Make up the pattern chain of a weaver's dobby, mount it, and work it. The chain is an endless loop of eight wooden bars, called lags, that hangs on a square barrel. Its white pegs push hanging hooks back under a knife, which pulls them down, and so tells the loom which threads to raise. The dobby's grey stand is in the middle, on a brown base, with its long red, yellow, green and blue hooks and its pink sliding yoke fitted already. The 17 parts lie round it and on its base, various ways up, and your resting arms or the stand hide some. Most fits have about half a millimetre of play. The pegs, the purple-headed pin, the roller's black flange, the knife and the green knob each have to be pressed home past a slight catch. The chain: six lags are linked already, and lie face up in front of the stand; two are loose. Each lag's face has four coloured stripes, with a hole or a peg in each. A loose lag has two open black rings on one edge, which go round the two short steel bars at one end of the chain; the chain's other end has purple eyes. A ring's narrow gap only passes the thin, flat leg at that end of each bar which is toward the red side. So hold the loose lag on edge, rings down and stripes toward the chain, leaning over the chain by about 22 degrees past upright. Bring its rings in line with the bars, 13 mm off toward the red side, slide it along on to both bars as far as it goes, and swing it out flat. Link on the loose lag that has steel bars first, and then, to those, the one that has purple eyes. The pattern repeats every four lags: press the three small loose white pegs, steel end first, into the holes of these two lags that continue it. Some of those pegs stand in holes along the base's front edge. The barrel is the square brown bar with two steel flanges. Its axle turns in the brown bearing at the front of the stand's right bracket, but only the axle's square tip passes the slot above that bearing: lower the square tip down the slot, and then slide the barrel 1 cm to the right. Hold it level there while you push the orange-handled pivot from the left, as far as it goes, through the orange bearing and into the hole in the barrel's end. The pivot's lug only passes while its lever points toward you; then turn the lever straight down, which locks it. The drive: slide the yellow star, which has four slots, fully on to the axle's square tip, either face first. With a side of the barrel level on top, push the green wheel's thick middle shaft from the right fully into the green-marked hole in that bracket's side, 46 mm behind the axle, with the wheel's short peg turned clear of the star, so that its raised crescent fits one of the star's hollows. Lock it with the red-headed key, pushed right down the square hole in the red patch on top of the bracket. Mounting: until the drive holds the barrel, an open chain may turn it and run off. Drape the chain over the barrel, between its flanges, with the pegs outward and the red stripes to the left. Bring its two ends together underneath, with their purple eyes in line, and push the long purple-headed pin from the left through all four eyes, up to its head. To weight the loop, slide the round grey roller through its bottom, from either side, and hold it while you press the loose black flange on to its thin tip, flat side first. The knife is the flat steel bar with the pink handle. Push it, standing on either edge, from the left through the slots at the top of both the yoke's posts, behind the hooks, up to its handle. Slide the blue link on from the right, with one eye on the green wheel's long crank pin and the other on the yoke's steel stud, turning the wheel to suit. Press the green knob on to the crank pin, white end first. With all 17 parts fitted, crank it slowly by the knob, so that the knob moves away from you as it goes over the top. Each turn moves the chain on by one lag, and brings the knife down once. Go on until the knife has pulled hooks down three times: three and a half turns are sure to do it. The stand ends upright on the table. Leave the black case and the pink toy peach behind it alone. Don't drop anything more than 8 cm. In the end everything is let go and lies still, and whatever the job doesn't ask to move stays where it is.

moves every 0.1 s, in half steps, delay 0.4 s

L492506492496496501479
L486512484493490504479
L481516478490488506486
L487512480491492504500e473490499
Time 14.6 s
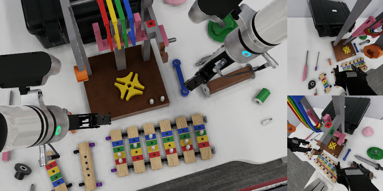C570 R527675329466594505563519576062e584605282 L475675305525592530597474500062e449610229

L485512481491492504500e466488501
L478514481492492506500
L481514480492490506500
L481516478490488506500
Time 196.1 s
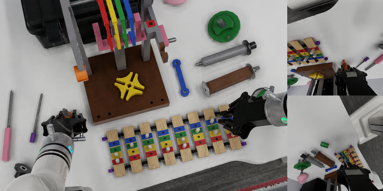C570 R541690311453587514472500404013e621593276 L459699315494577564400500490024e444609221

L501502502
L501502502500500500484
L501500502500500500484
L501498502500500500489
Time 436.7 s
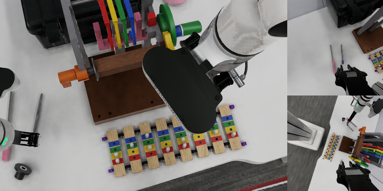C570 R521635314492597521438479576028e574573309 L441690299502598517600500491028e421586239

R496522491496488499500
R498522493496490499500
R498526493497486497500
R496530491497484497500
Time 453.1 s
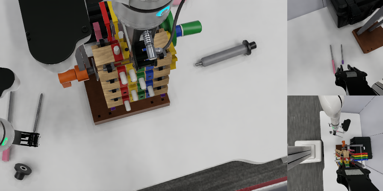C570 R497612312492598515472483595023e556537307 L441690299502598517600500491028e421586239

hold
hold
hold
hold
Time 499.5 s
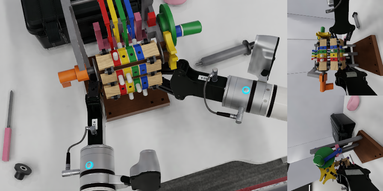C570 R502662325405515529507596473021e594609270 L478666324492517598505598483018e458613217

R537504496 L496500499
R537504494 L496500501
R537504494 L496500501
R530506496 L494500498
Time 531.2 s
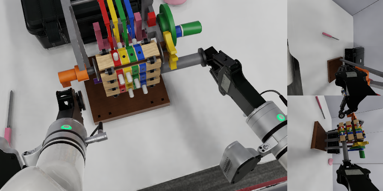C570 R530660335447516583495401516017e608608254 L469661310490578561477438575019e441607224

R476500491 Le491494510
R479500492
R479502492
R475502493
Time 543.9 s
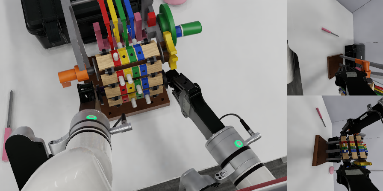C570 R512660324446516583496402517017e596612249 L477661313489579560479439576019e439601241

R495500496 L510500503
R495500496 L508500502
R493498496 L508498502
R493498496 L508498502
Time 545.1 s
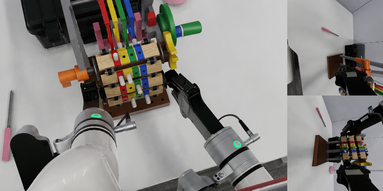C570 R512660324447516583495401517017e596612249 L478661314488579560478439576019e441602242

R489498495 L510498501
R489498495 L510498501
R491498495 L512498501
R491498493 L512498501
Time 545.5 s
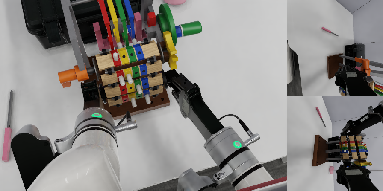C570 R512660324447516583496401517017e596612249 L478661314488579560478439576019e440601243

R491500495 L510498501
R491500495 L510498501
R491498495 L510498501
R491498495 L512498501
R491498495 L512498501
R490498493 L512498501
R490498493 L513500504
R488498492 L513500504
R486498492 L515500504
R484496491 L516498502
R484496491 L518498503
R482496491 L518498503
R482496491 L520498504
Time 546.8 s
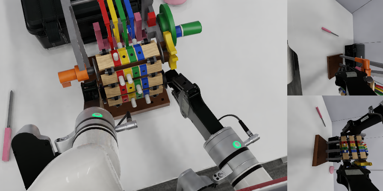C570 R512660324448517584495402517017e595612249 L478661314487579560479439576019e441601244

R482496491 L520498504
R482496491 L520498504
R482496491 L520498502
R484496491 L520496502504504495490
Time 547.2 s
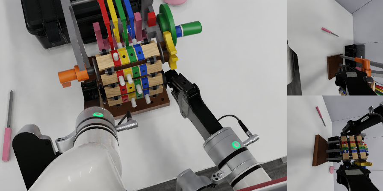C570 R512661324448517584495402517017e595612248 L478662314487579560479439576019e441601244

R484494491 L520496502504504495490
R484496491 L522498504e502496509
R484496491 L522498504e501494511
R484496489 L520498504
R482496489 L520498504
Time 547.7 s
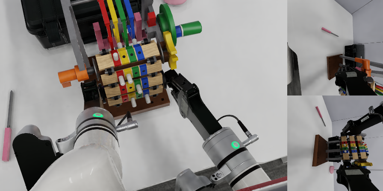C570 R512661324448517584495402517017e595612248 L478662314486579560478438576019e441601244

R482496491 L520498504
R482496491 L520498504
R486496492 L518496501
R488496492 L515496500
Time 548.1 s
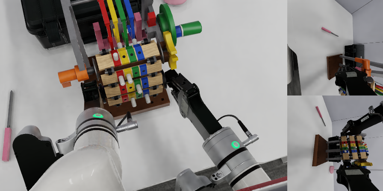C570 R512661324448517584495402517017e595612248 L478662314487579560478438576019e440600245

R490496493 L513498499
R491498493 L510498501
R493498494 L508498500
R493498496 L504498499
R493498496
R495498496 L502500501
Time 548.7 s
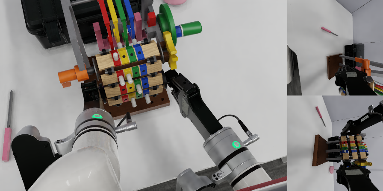C570 R512660324448517584496402517017e595612248 L478661314488578561479438576019e440600244

R499498498 L500500500
R499498498 L498498499
R501500498 L496498499
R502500501 L492500498
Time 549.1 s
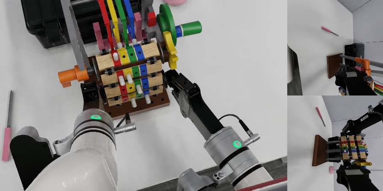C570 R512660324447516583496401517017e596612249 L479661314489578561478438576019e439600244

L492500500
R502500501 L492500500
R504500501 L490500499
L490500499
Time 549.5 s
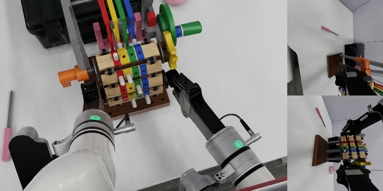C570 R512660324447516583496401517017e596612249 L479661313490578561478438576019e438600243

L490502499
L490502499
L490502499
L489500501
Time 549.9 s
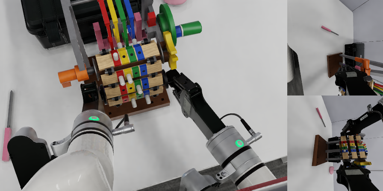C570 R513660324446516583496401517017e597612249 L479661313491578561478438576019e438600243

L489500501
L489500501
L491500502
L492500500
L490500499
L490500499
L489500501
L489500501
L492500500
L492500500
L492500500
L492500500
L492500500
L496502501
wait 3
R496500499 L502500501
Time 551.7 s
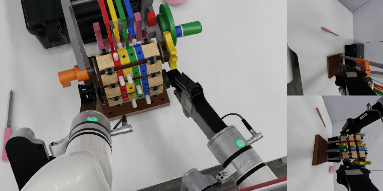C570 R513660324446516583496401517017e597612249 L478661313490578561479438576019e437599243

R494500498 L504500501
R492500498 L504500501
R492498498 L506498502
R490498497 L508498502
R491498495 L512498503
R491498495 L510500503
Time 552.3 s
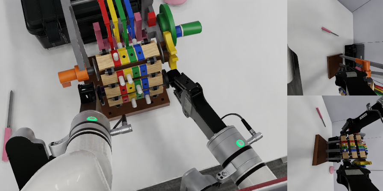C570 R513660324447516583496402517017e597612249 L478661313490578561479438576019e438600243

R491498495 L510500503
R491498495 L510500503
R491498495 L510498501
R489498495 L512498501
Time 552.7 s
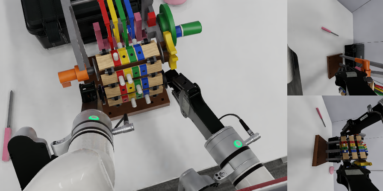C570 R512660324447516583496401517017e596612249 L478661314489578561479438576019e438600243

R489498495 L516498502
R489498495 L518498503
R488496492 L518498503
R488496492 L518498503
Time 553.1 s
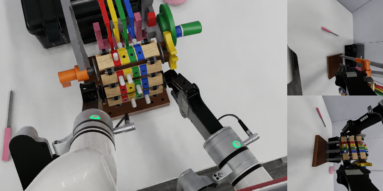C570 R512660324447517583495401517017e595612249 L478661314488579561479438576019e439600244

R488496492 L518498501
R489496495 L515496500
R491496495 L513496499
R493498496 L511496499
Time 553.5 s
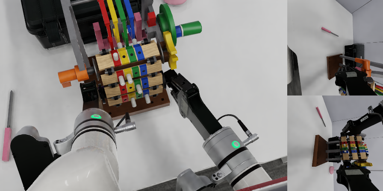C570 R512660324448517584495401517017e595612249 L478662314488579561479438576019e439600244

R495498496 L509498498
R497498497 L506498500
R499500498 L506498500e496494507
R499500498 L502500499
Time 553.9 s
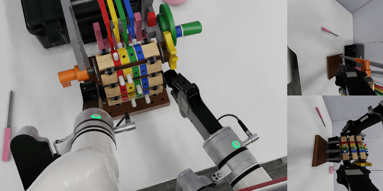C570 R512660324447516583496401517017e595612249 L478661314488578561478438575019e439600244

R501500498 L501500498
hold
hold
hold
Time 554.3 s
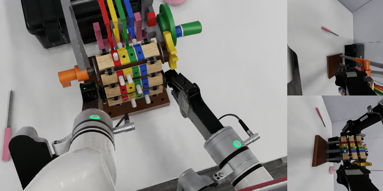C570 R512660324447516583496401517017e596612249 L478661314489578561478438576019e438599244

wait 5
R499500502 L498498499
R501500502 L497500497
L499500498
R504500501
R503500503
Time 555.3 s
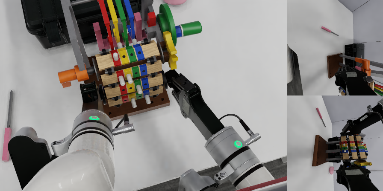C570 R512660324446516583496401517017e596612249 L478661313490578561479438576019e438599244

R503500503
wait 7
R502500501 L502500501
R500500500 L504500501
L504500501498500499514
L504500501498500499508
L504502501500500500505
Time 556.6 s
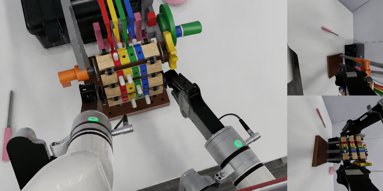C570 R512660324446516582496401517017e596612249 L478661313490578561478438576019e437599244

L506502502
L504500501
hold
hold
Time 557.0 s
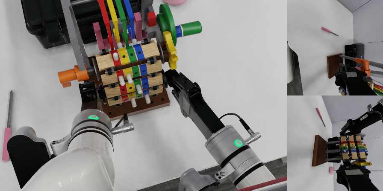C570 R512660324446516583496401517017e596612249 L478661313489579561478439576027e438599244

hold
L496494493
L490488485
L483486481
L483486481
L483486481
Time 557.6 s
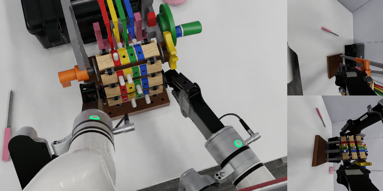C570 R512660324446516583496401517017e596612249 L478661313489579561479438576026e438599244

L486490484
L483494485497492495500
L478494483496484491500
L473494484497480489500
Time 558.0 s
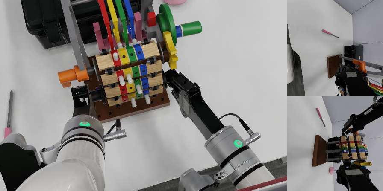C570 R512660324446516583496401517017e596612249 L475658310489578561478438575026e435598242

L483496487498486493500
L480498488497480489500
L479500488495470482500
L484502491495478488500
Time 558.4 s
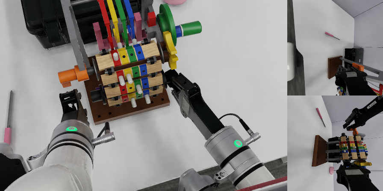C570 R512660324446516583496401517017e596612249 L471656307488580559470440575026e433598240

R498502506 L486502490496480486500
R496504513 L480502488495472482500
R497502512 L484502491497478489500
R497500512 L486502492497478489500
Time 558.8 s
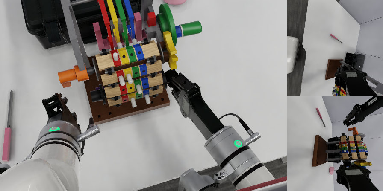C570 R512660324446516583496401517017e596612249 L467655305486582555454445570026e432599237

R496502515 L480502488495472482500e496500493
R496502513 L482502491495480488500e493496496
R497502512 L480502490495480488500
R496502515 L479502488494470484500
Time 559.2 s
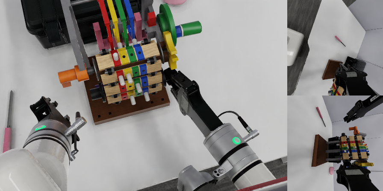C570 R512661325446516583495401516017e595612250 L463656303485585551439452563026e433600235

R496500513 L482502491497478489500
R498500506501500502514 L486504492497478489500
R499500502499500502507 L482504491495470482500
L476504489495464482500
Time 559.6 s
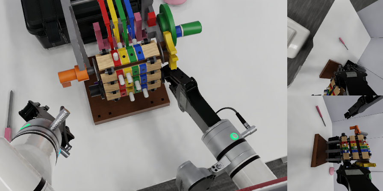C570 R511662327446517583495401517017e594613252 L460656301486588546424461552026e432600233

L478506490495462482500
R514500496 L488506492497472487500
R524498490 L493506496498480493500
R529500485 L495506496497484495500
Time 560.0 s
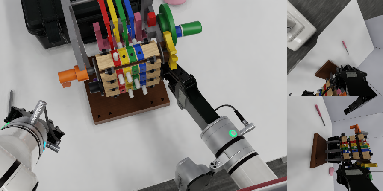C570 R510662328446516583496401516025e594613253 L455656300486590541412470537026e433601232

R529498485 L494504498498484493500
R525498484 L494504498500484494500
R524492488498500499512 L497504497500486494500
R526488491494498498512 L495504496497486495500e501498504
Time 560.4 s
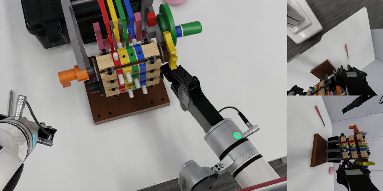C570 R513661327446516583496401517024e596612252 L452657298486592536404478520026e435602231

R527486491490496499508 L494504498497484495500e500498506
R530488490490496499500 L494504500499484496500
R527488491490496499500 L494504498500484494500
R524486494488494499500 L494504498498484493500
